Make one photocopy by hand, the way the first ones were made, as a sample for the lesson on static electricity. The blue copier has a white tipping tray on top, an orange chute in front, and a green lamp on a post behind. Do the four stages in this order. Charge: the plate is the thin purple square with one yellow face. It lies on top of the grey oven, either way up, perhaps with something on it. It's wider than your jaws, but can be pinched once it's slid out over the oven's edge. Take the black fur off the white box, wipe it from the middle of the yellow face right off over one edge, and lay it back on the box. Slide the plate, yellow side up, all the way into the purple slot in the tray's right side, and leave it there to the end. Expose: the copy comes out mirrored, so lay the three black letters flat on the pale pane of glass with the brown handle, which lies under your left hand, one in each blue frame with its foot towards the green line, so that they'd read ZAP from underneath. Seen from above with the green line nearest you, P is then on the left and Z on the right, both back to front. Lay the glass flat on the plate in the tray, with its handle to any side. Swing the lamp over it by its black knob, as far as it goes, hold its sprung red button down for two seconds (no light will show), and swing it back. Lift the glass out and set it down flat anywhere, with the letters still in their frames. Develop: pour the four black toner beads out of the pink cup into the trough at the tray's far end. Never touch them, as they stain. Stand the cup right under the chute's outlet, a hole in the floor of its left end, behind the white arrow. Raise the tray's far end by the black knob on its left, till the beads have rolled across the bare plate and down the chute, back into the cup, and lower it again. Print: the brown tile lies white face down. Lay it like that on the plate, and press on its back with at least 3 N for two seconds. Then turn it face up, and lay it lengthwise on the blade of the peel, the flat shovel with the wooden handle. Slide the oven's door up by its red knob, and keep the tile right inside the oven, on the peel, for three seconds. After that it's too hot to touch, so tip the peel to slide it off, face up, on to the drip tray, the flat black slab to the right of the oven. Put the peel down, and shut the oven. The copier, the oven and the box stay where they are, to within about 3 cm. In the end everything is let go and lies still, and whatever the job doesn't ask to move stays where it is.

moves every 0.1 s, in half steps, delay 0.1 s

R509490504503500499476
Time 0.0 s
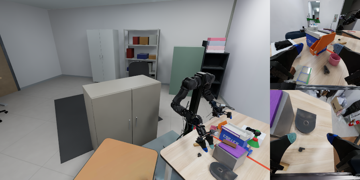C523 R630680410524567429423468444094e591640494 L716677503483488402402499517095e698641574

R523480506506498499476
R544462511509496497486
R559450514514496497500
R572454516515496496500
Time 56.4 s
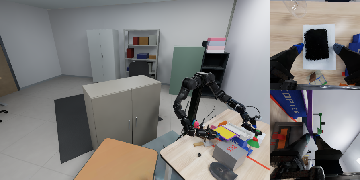C523 R664674441598499478499400500008e595641491 L761690473540576449419502441093e716636546

R510530502e538516505 L499498497
R514516505 L501492496
R517504504 L501486496
R511500505 L501468496
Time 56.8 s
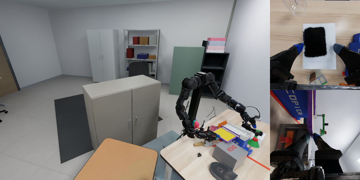C523 R667678442597500478500400499008e600643491 L760690473539577449419502441093e717635547

R505500503 L502452494
L488458521494506498500
R499504502e511506512 L475470546491512496500
R499504502e513508514 L473486557495514497500
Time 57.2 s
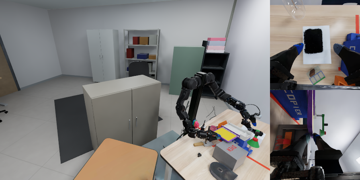C523 R668678443598500479500400500008e601643492 L757684478536576446416501445094e717634554

L469488552492516497500
R494504501 L467488550490516498500
R498504503 L465498561492516497500
R498506503 L478494538492512497500
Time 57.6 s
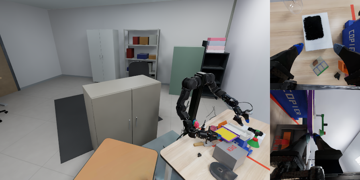C523 R668677442597499478499400500008e602644493 L750684489531573439411500455094e717631569

R496504502 L478494538494512498500
R496504502 L473492547491514496500
R496504502e510506510 L467498562493516495500
R497504501e512506511 L475498539496512499500
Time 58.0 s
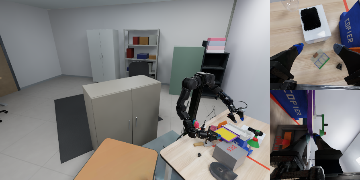C523 R668678442598500478500400500008e602644493 L743685500525570433407499464094e715626579

L471500528494512498500
R497504501 L458504529491518496500
R496504502 L444516542492522497500
R496504502 L466506525494512498500
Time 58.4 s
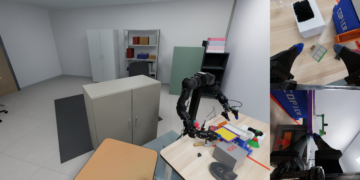C523 R668678442597499478499400500008e604645494 L735687506518566427403498474094e714621585

R499504502 L461512514496512499500
R497502501 L447516507492518497500
R496504502e510504510 L430530513494520498500
R497504501e512506511 L453522509496512499500
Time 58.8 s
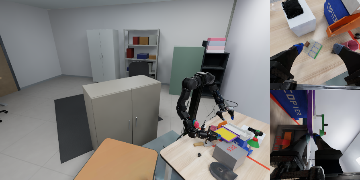C523 R668678442598500478500400500008e604645494 L725690509511563423401500486094e712620587

L455520508494512501500
R497502501 L451520507492516497500
R498502503 L442526511493516500500
R498504503 L453520509496512499500
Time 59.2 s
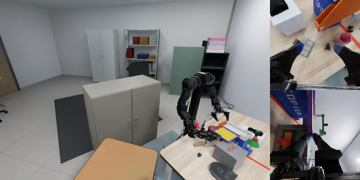C523 R668678442598499478499400500008e605646495 L715695511503560420400500496094e710623588

R497504501 L478510504498506499500
R497504501 L484512499497504501500
R497504501 L483514496496506499500
R497504501 L480516494496506499500
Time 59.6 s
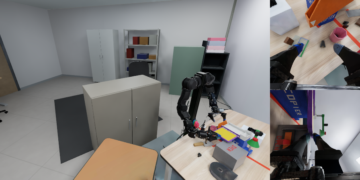C523 R668678442598499478499400500008e605646495 L710699512499560420400499501094e708625587

R499502502 L488510492495504497500
L493506493
L493506493496502499500
L494504491496504499500
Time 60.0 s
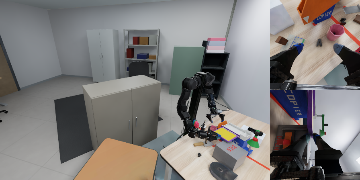C523 R668678442598499478499400500008e605646495 L708701512498559419400500503094e706628587

L493506493
L493504493
L496500492
L500496493
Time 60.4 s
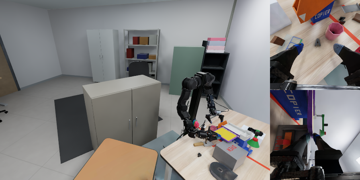C523 R668678443598499478499400500008e605646495 L705703512496559419400499504094e705629586

L505496493
L505496493
L503496492
L503494492
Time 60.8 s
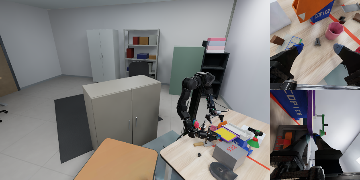C523 R668678443598499478499400500008e605646495 L706703512496559419400499504094e705629586

L503494492
L503494492
L503494492
L503494492
L502496494
L502498497
L501498496
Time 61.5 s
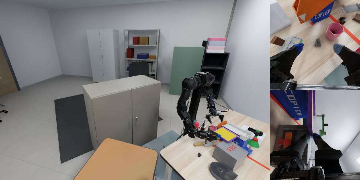C523 R668678443598499478499400500008e605646495 L706703511496559419400500504094e705629586

L499498497
L499498497
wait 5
R502502501
R503504502
R509504504501500503493
R514502507
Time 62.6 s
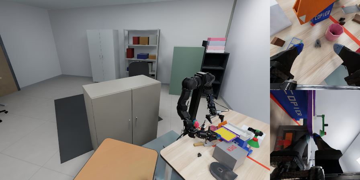C523 R668679443597500478500400499008e606646496 L706702511496558419400500504094e705629586

R521500512
R527500517
R535500519
R538500522
